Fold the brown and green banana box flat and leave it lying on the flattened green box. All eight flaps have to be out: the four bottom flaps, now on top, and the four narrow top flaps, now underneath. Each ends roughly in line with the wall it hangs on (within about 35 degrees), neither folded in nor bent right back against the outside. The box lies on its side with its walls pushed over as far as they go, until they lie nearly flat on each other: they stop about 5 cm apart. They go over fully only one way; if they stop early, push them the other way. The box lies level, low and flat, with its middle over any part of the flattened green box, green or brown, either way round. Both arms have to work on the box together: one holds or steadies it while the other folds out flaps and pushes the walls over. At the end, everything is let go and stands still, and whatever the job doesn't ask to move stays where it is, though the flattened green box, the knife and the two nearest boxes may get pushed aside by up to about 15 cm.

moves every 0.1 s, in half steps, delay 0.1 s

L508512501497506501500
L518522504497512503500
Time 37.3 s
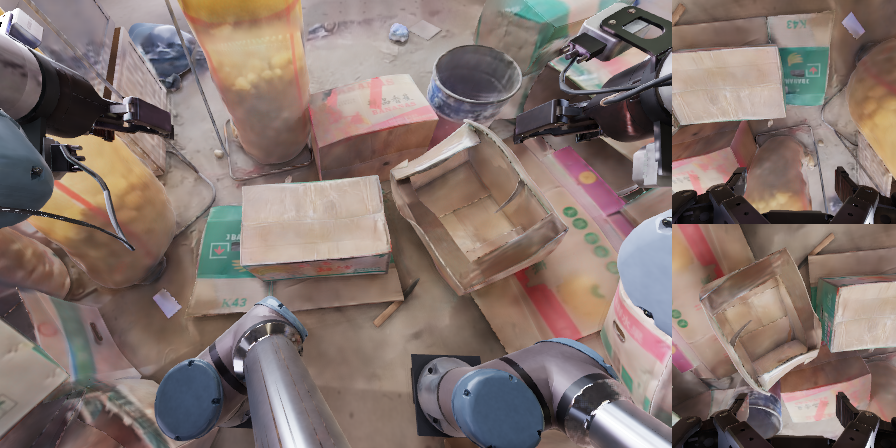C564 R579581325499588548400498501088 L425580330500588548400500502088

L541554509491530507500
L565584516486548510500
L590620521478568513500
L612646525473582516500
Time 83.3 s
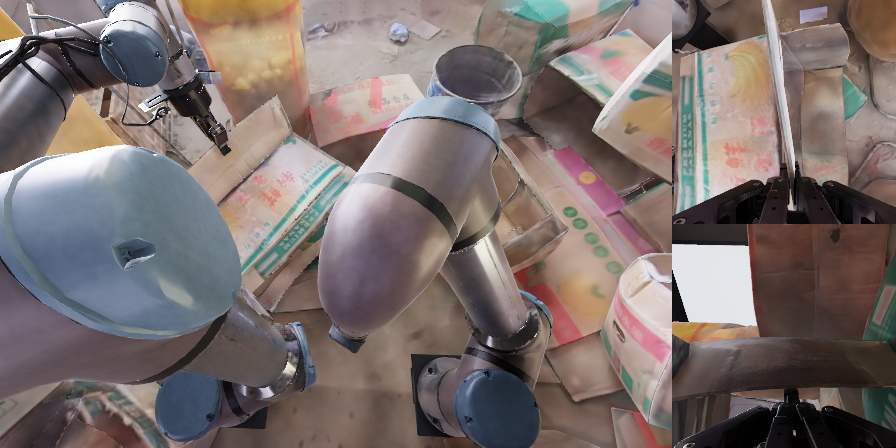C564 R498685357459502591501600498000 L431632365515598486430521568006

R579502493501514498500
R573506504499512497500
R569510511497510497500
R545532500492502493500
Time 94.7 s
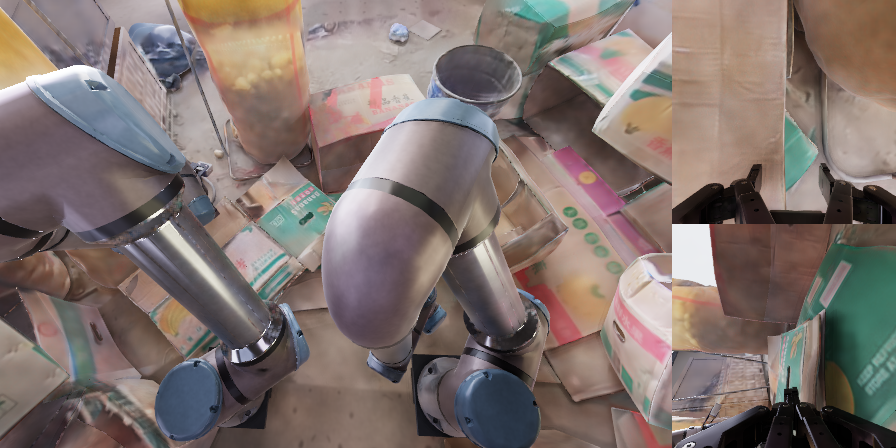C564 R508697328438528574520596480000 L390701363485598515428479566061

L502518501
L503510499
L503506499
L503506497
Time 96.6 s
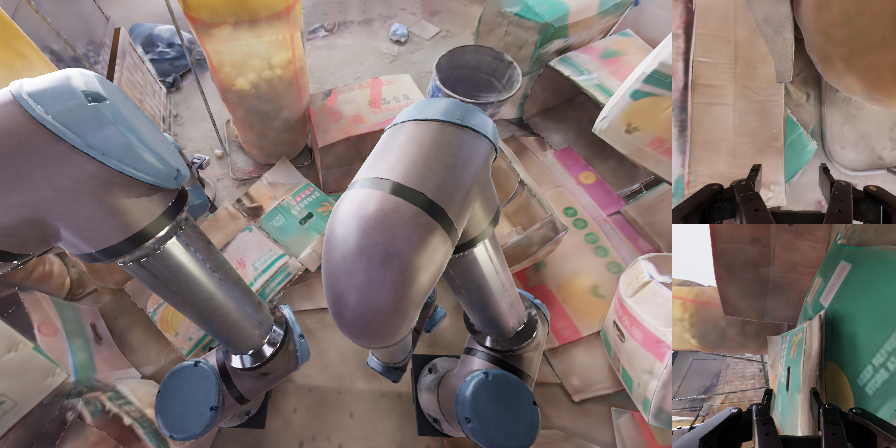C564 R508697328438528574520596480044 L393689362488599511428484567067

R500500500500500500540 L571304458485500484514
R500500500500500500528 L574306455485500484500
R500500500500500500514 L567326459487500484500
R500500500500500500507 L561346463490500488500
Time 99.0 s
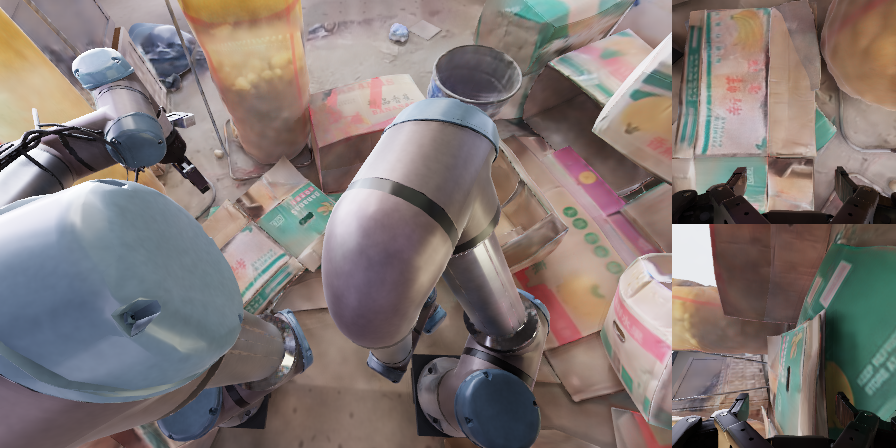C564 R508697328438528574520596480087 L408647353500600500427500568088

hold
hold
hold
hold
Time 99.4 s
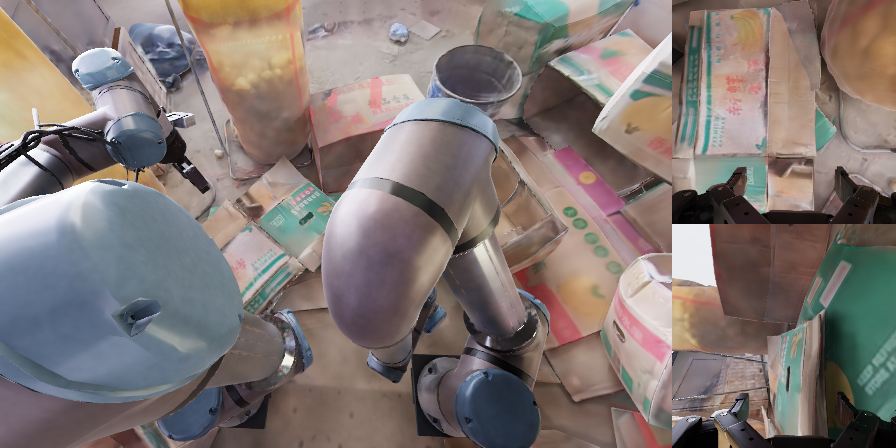C564 R508697328438528574520596480087 L408647353500600500427500568088

done
